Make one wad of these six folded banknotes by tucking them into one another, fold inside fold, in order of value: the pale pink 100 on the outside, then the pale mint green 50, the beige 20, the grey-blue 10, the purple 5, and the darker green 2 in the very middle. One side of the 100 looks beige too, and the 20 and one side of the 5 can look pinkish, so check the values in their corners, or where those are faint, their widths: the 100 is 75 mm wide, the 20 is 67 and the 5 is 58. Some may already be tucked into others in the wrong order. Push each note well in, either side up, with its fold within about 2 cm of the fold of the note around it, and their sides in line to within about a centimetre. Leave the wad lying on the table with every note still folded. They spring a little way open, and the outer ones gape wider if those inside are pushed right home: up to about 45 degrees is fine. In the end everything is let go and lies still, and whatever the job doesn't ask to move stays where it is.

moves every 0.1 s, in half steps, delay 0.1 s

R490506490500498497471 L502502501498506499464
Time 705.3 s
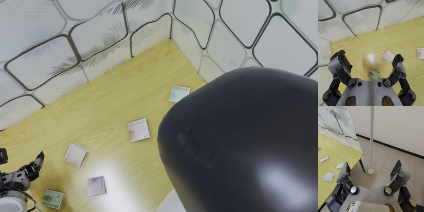C570 R583685416415526545546498589121e646638315 L399713292473558577595503531121e467707192

R481514482498496496472 L504504501496510499465
R465526466495492491482 L503508503493518499477
R457534457495490488500 L506510505491524498494
R461530460495490491500 L503510503493520499500
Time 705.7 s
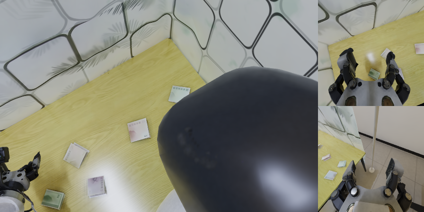C570 R577689411414530542543498590093e646637314 L401714292482561577598503520086e463706192

R462532458495490491500 L503510503493520499500
R457534454495490488500 L506512502490522500500e447472482
R453536451495488488500 L505510504490524500500e440466479
R470520470498492493500 L503510503494514501500
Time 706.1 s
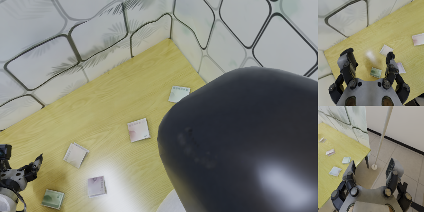C570 R569696403414538535537498593093e646636314 L402716293495565576600503504086e455702190

R472520472498494493500 L502510501494514501500
R462528461496492489500 L507510504492522501500e453466488
R451534449495488488500 L505510504489524501500e440456485
R470520470498492493500 L502510501492514501500
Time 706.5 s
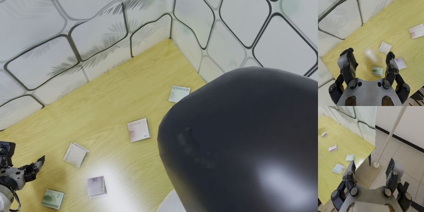C570 R562701395415545529531498595093e646636314 L404717294505569573599503490086e446696188

R470520470498492493500 L502510501494514501500
R462528464499492489500 L507510504493522502500
R450534451496488489500 L505510504490524502500e450454498
R469520469497492495500 L503506503494514501500e458458489
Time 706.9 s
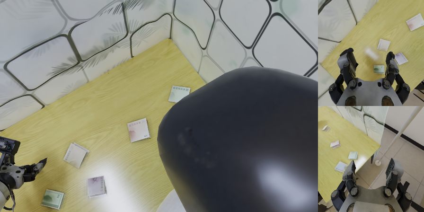C570 R555706388417551523526497597093e646637315 L405719294515572568597503476086e440691189

R469520472498494493500 L500510497492514504500
R461528463499492489500 L507512501492520504500
R448532447496488489500 L505510504492524504500
R469520469498492493500 L502506504494514501500e471466504
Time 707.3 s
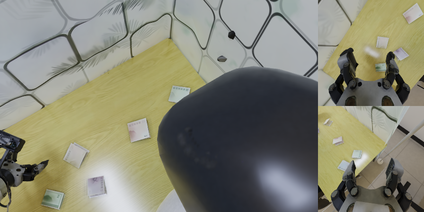C570 R548711381420557518520497598093e645640316 L406721294522576561593503463086e433685189

R469518472498492493500 L502506504494512501500e469464503
R461528463499492489500 L504512498492520504500
R448530450498488490500 L506512502492524504500
R469516469498492496500 L502506504495514503500
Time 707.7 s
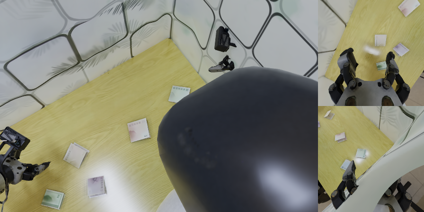C570 R540717374423563512514498599093e644645318 L408723295529579555587502451086e427678192

R469516475499494494500 L499506502493514505500
R461528465499492489500 L506510502493522505500e444392511
R448530450498488490500 L497512495491524508500
R467516471499492494500 L494508492492514506500
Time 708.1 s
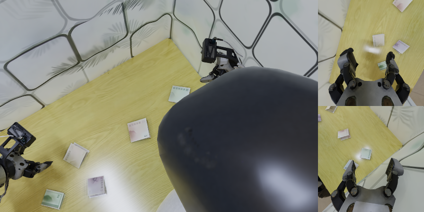C570 R534723367427568507508498600093e642652321 L410724297534580549580502440086e419665194

R467516471499492494500 L492506494492516506500e475418531
R460526464500492490500 L498510499492522506500
R447530451499490489500 L498510499490526510500e480398566
R469516469498492493500 L491504495492518509500e488426547
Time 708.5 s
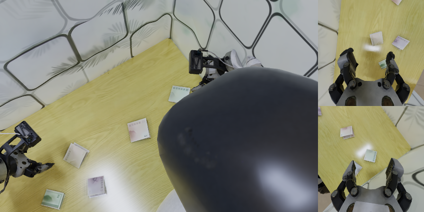C570 R526728360432573503503498600093e638659323 L411726297538583541572502430086e414649201

R467516471499492494500 L490504497494518511500e495436547
R461528465500492490500 L493506499494522511500
R450532451499490489500 L500508503492524509500
R469516469499494494500 L499506502495514506500
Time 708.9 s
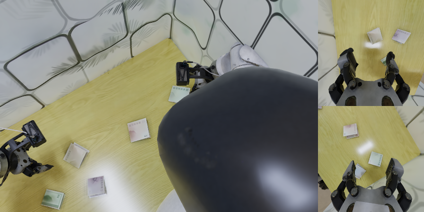C570 R519733353437578499497499600093e632668326 L411727296539587532560502420086e413638211

R467516471499492494500 L499506502495514506500
R461528465500490490500 L502508501495520506500e507474545
R450532451499490489500 L503508503494524508500
R469518472501494493500 L497506500496514507500
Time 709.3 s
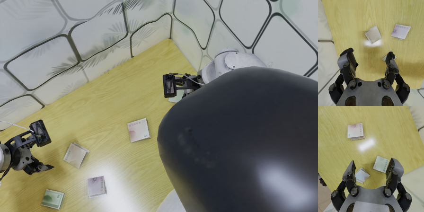C570 R512738346442581495491499600093e624675328 L412729297539589523549502413086e414633219

R469518472501492493500 L500506503498514506500
R463528467502492488500 L503510503496520507500e510484539
R451532452499490489500 L507510504496524507500e515480548
R469520472499494494500 L498506499496514507500
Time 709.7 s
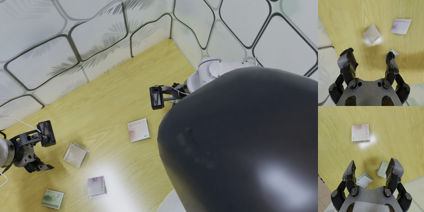C570 R505743338448585493485500599093e615681330 L413731297538591516536502407086e415631226

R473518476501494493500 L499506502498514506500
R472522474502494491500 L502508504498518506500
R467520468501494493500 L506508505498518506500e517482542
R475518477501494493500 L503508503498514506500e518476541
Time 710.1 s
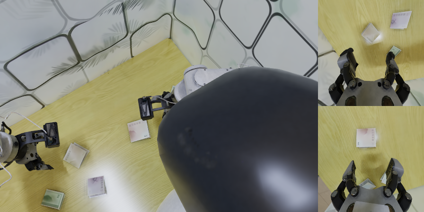C570 R499747332453588491481500598093e607686331 L414732298536593511525502403086e417629231

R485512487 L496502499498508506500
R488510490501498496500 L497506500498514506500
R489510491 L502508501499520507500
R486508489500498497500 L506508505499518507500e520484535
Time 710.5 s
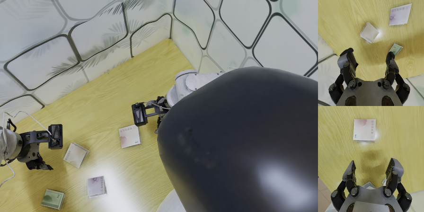C570 R495749329457590490478500598093e601688331 L414733298532594506514501401086e420626237

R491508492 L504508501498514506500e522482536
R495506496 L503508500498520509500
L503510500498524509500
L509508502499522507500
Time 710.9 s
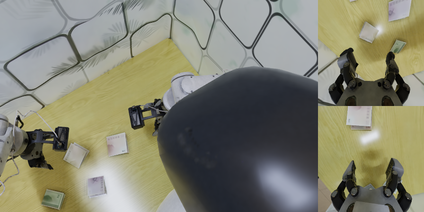C570 R494750328457590489477501597093e599689331 L415735299528596501501501400086e423624243

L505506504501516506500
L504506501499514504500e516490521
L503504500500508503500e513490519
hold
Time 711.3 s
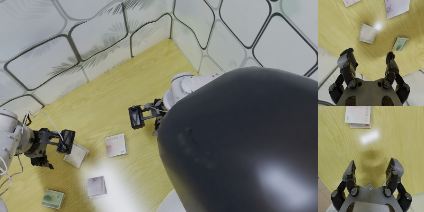C570 R494751328458590490478501597093e599689331 L417736299525597498489501401086e425623246

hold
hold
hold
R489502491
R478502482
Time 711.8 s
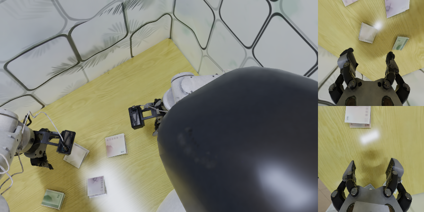C570 R493751328458590490478501598093e598689330 L416736299524597498489501401086e426622247

R461504465500500500500
R449504458501502498500
R453504459500502500500
R460502464
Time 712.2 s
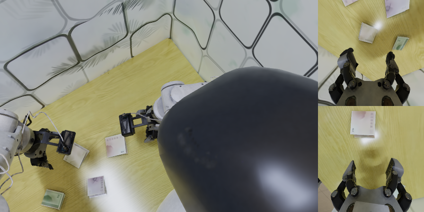C570 R486752321458590491479500598093e591692329 L416736299524597498489501401086e426622247

R466504472500502500500
R469502475
R475502480
R481502485500502500500
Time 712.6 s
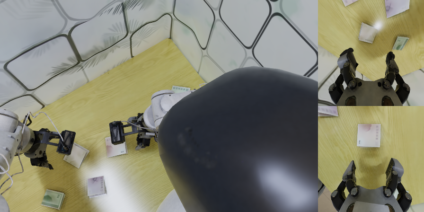C570 R479753315458590491480501598093e584694327 L416736299524597498489501401086e426622247

R486502489
R488502490e486492507
R489502491e486492507
R488498493
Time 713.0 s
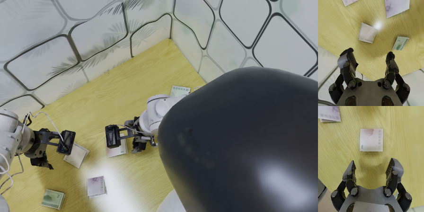C570 R476753313458590491481501598093e581694327 L416736299524597498489501401086e426622247

R488498490
R489500491500502500500
R494500498
hold
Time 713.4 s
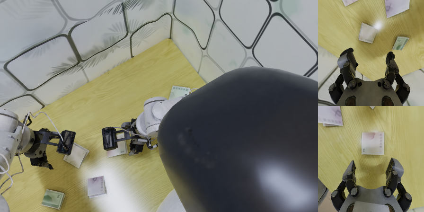C570 R474753311458590492482501598093e579694327 L416736299524597498489501401086e426622247

hold
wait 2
R497506500
R493514499
R490520500
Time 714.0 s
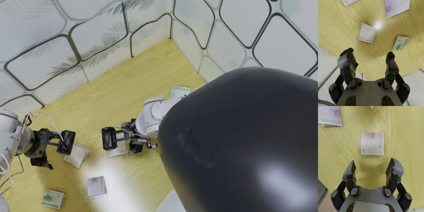C570 R473754311458590492482501598093e578695327 L416736299524597498489501401086e426622247

R488520498
R491518498
R493514496
R494514498
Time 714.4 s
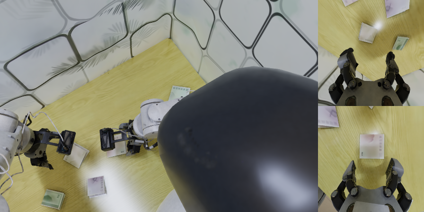C570 R471757311458590492482500598093e576695326 L416736299524597498489501401086e426622247

R493514499500500500495
R493514499500500500495
R494512498500500500492
R498506499500500500492
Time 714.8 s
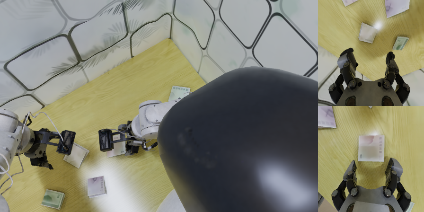C570 R470760312458590492482500598088e575696325 L416736299524597498489501401086e426622247

R500502497500498500492
R500500497500498500492
R500500500500500500492
R500500500500500503492
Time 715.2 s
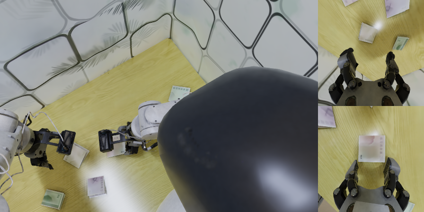C570 R470760311458590492482500598077e574696325 L416736299524597498489501401086e426622247

R500500500500500503492
R501502498500500500492
R500500500500500500492
R500500500500500500495
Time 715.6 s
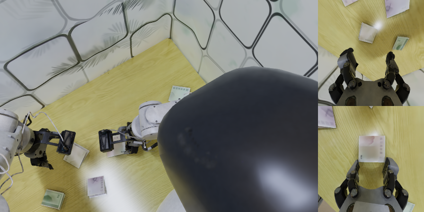C570 R470760311457590492482500598071e575696325 L416736299524597498489501401086e426622247

R500500500500500500495
R500488500500504500506
R500478500500510500500
R499452502500518500500
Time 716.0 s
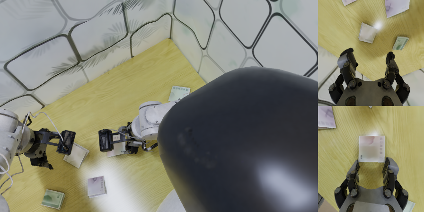C570 R470759311458590493484500599071e575696325 L416736299524597498489501401086e426622247

R500432503500524500500
R508416512500526503500
R519414524500528503500
R532436539502530501500e525470533
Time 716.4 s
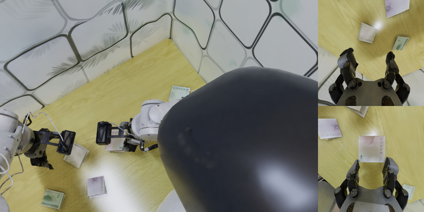C570 R472746313458591501503501600071e576694326 L416736299524597498489501401086e426622247

R540456546502528501500e533466535
R534476538503518500500
R527498540500522500500
R528514551500532500500
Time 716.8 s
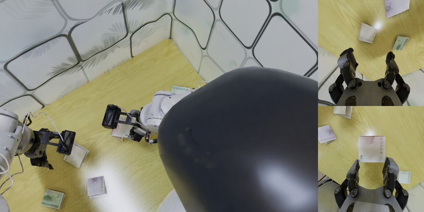C570 R478739321459591509522500598071e581690331 L416736299524597498489501401086e426622247

R504528555500534500500e498490509
R473536548500530500500e468492505
R475522531503518500500
R471528520500510500500
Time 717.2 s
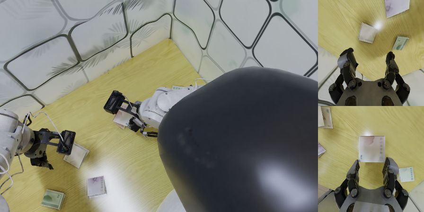C570 R478744331462591518543500591071e580690331 L416736299524597498489501401086e426622247

R462538521500508500500
R468538517500508500500
R475534511
R484534507
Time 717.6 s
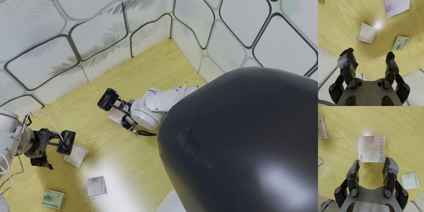C570 R471751335462590520547500588071e574691329 L416736299524597498489501401086e426622247

R488530505
R489522504
R490518502
R493514502
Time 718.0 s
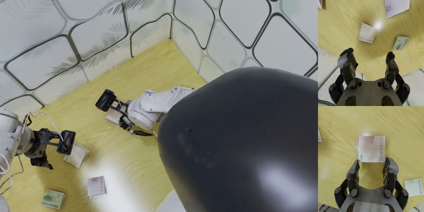C570 R469756336463590521548500588071e571693327 L416736299524597498489501401086e426622247

R493512502
R493512502
R493514502
R494514501
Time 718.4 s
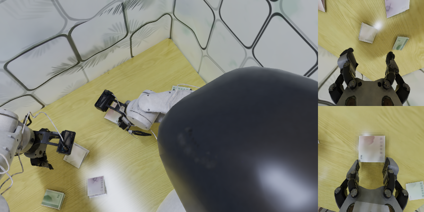C570 R468759337463590521548500588071e570693326 L416736299524597498489501401086e426622247

R497508500
hold
hold
hold
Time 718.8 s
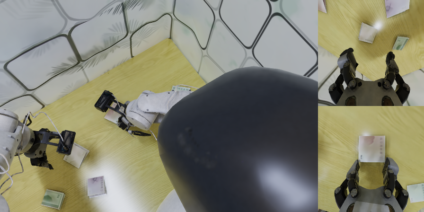C570 R467760337463590521548500588071e570694325 L416736299524597498489501401086e426622247

R498500499500502500519
R498498499500502500519
R501496498500500500513
R504494498
